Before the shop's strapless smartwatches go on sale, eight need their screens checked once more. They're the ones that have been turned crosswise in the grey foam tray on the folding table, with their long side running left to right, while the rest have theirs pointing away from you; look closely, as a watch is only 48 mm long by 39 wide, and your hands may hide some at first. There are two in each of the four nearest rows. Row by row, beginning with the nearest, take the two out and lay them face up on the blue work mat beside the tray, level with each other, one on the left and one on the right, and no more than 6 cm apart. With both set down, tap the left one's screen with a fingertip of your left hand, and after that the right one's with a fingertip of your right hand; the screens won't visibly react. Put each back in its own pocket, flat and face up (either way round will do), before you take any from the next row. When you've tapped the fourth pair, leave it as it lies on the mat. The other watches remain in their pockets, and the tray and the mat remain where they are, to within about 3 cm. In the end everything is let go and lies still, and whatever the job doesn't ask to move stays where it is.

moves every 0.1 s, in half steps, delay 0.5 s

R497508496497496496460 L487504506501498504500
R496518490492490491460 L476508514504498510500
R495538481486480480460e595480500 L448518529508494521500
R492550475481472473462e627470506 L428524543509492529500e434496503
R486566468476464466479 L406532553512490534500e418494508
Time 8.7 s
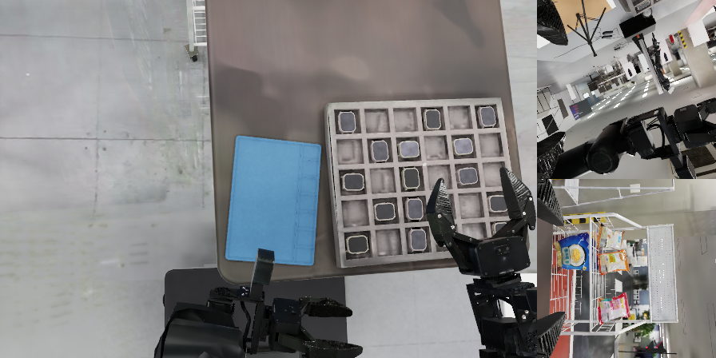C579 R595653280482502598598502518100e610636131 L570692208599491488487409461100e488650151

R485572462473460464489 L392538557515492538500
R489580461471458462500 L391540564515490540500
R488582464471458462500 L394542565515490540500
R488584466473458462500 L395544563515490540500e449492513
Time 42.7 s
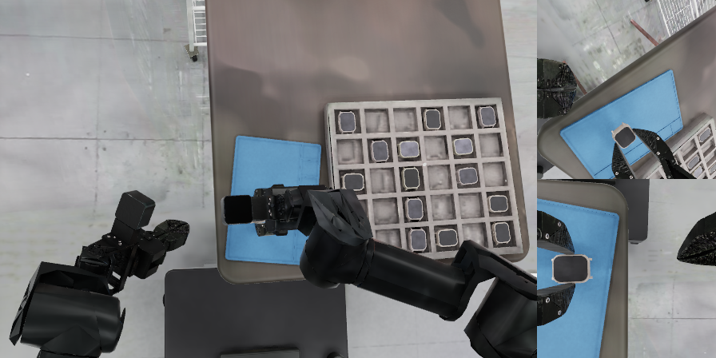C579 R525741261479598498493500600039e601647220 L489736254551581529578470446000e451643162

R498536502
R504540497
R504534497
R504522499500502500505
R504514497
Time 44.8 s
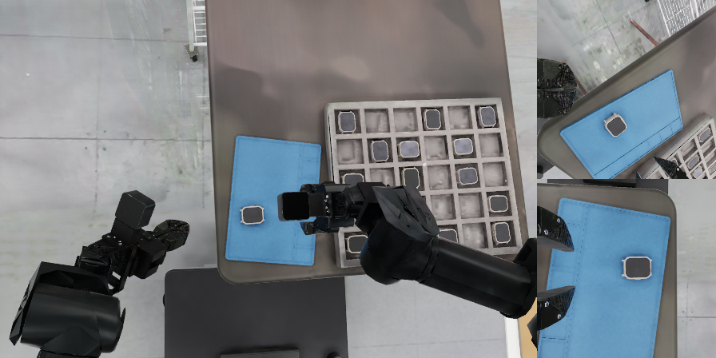C579 R556738263481598499493500600045e628643219 L489736254551581529578470446000e451643162

R629498506
R629500508501502496500
R633502507
R631502504
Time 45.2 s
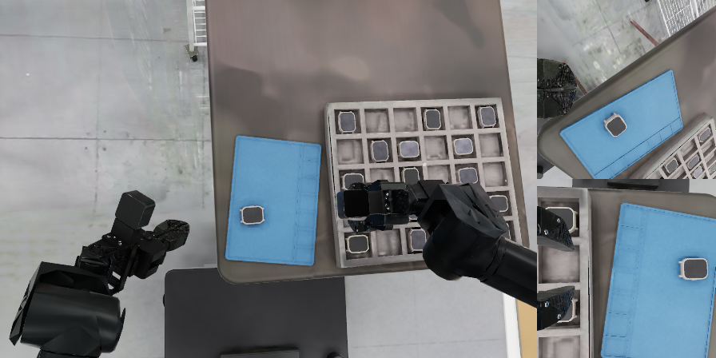C579 R581737264481598498493500600045e646635213 L489736254551581529578470446000e451643162

R635502505
R635504505499500496500
R637504507
R637504507
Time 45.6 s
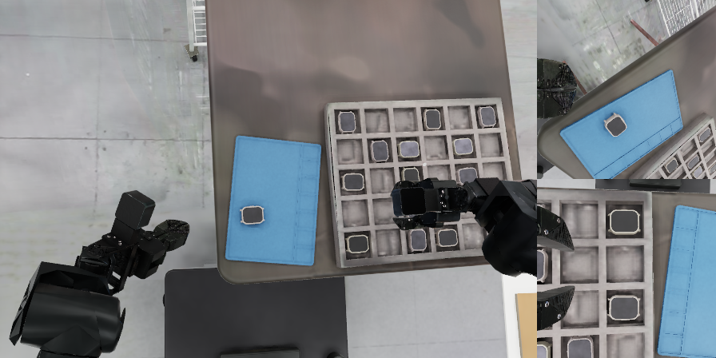C579 R607737266483598499493500600045e659626208 L489736254551581529578470446000e451643162

R639502508501504494500
R638502509501504494500
R621504507e494508503
R611504507e488516510
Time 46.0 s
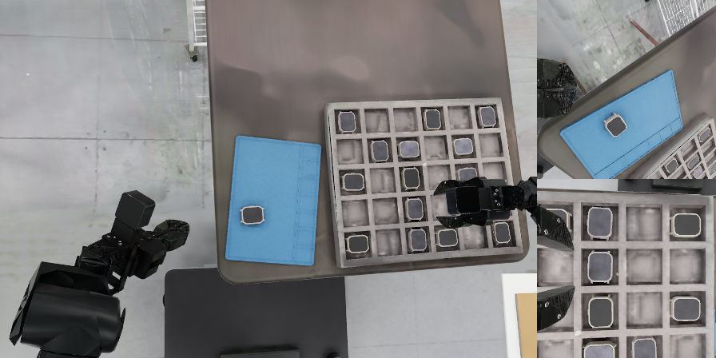C579 R633737266483599498492501600045e666618205 L489736254551581529578470446000e451643162

R573510501
R553514501
R525516504
R516516501
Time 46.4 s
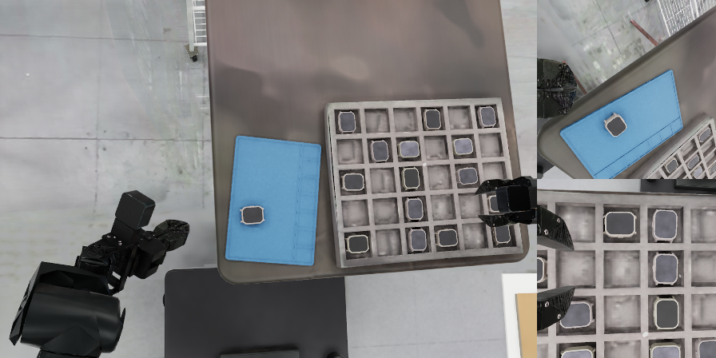C579 R659738268486599499493500600045e667616205 L489736254551581529578470446000e451643162

R508510499
R506504499
hold
hold
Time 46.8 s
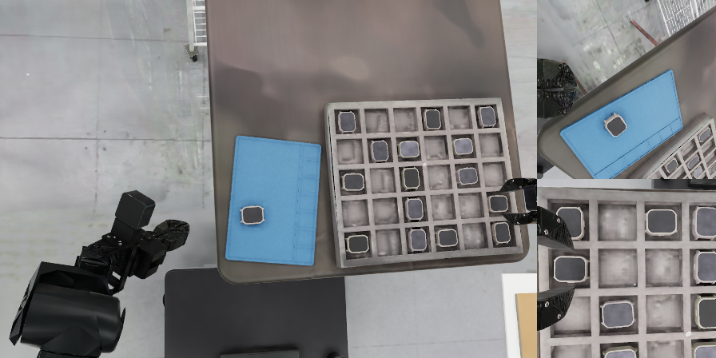C579 R670740269486599499494500600045e664620207 L489736254551581529578470446000e451643162

hold
R500512498
R500526498
R499524496500500498495
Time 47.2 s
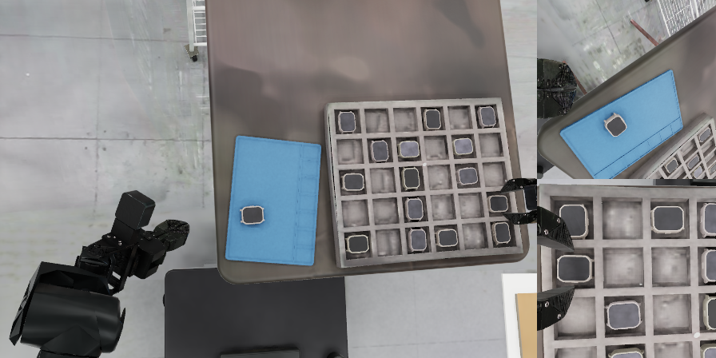C579 R671742269486599499494500600045e662621209 L489736254551581529578470446000e451643162

R506514497500500498495
R504504499500500500484
R502502500500500500487
R502484500500500500490
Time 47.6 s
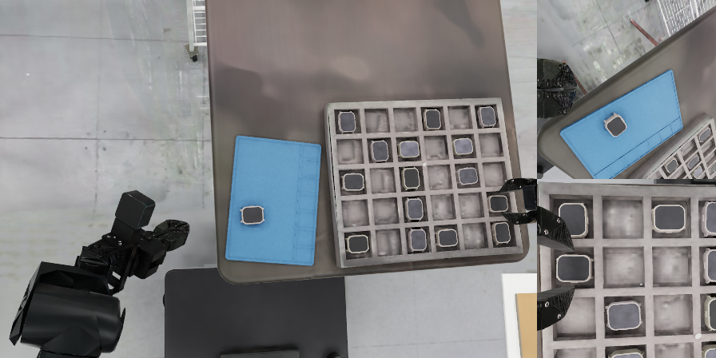C579 R670744268486599499494500600045e661622210 L489736254551581529578470446000e451643162

R500468500500500500490
R494460499500500500490
R480460499
R449474497
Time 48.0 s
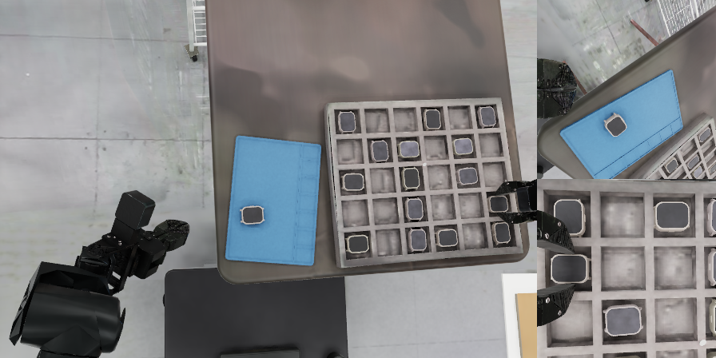C579 R671746268486599499494500600039e660623210 L489736254551581529578470446000e451643162

R424488495
R387496493
R371494494
R361494492
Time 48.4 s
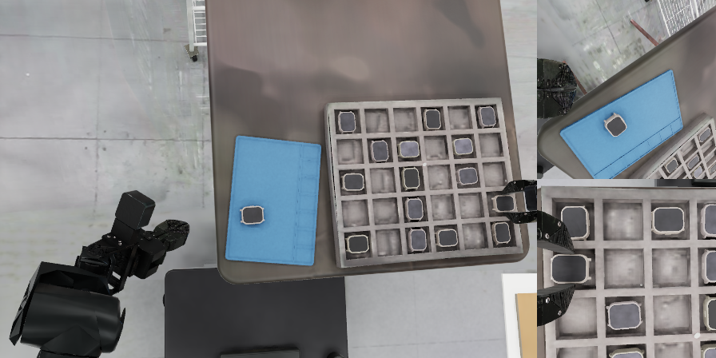C579 R670739268487599499494500600039e664619206 L489736254551581529578470446000e451643162

R362496489
R360498488
R360496488e468550502
R362496489e458556503
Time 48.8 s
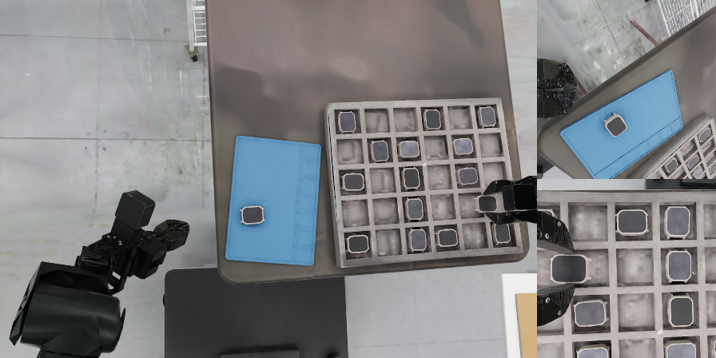C579 R651737268487599499495500600039e667617203 L489736254551581529578470446000e451643162

R362498491
R365498493
R364498491
R367498493
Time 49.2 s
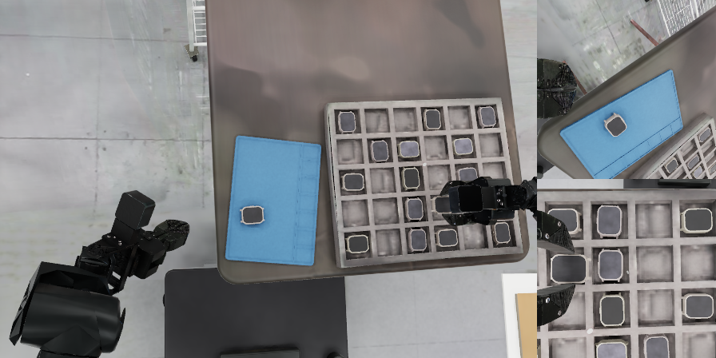C579 R624737266488599499494500600039e662623204 L489736254551581529578470446000e451643162

R367500493
R367502493
R371502492
R375504491
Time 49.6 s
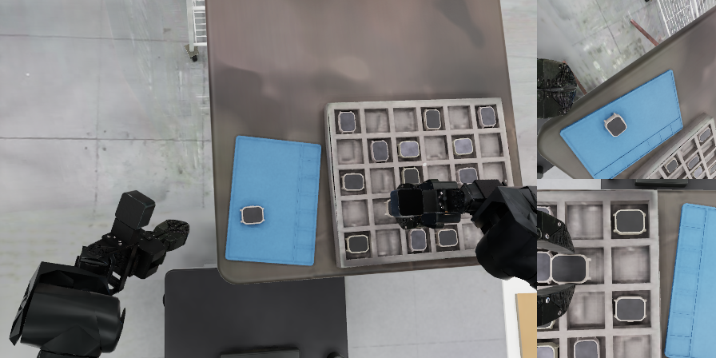C579 R596737265487599499494500600039e651634207 L489736254551581529578470446000e451643162

R375504491
R389506493
R406506496
R439520498
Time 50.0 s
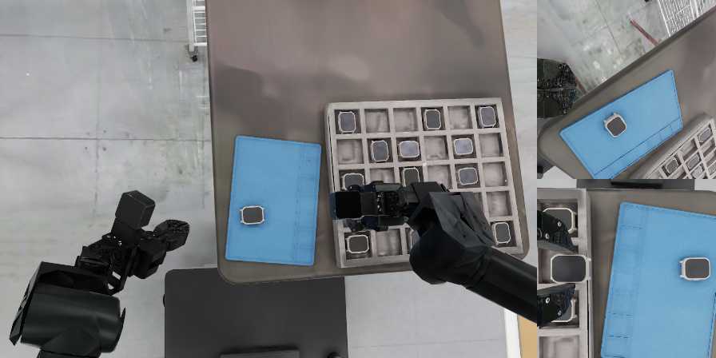C579 R568737264486599499494500600039e634643213 L489736254551581529578470446000e451643162

R462534501
R489528498
R499510494
hold
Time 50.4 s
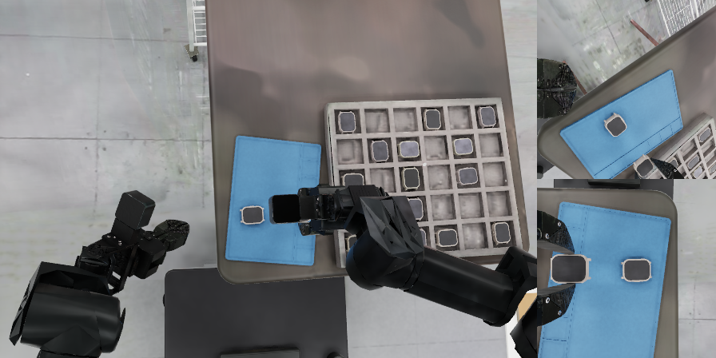C579 R544738262486599499493500600039e616647217 L489736254551581529578470446000e451643162

hold
hold
R500520498
R497538496
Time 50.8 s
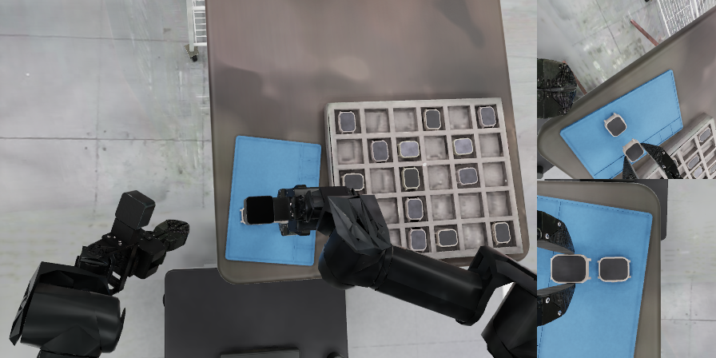C579 R539742262486599499493500600039e608649218 L489736254551581529578470446000e451643162

R497540492 L512496500
R501532496 L524492498
R502522500500500500505 L552492497
R502514500 L572494496
R498506498498500500514 L595494496
R498502498498500500505e500494512 L603496498
